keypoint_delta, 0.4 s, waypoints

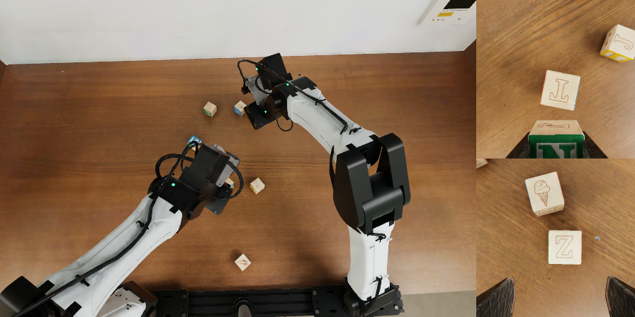R 65 706 423, -22 91 35, 84 0 54, 59. L -47 685 195, 21 92 34, 86 -1 -51, 30. Camera 787, 1 93 37, 100 -1 0

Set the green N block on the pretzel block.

R502508504497500496505501501 L507492503494498508514497499
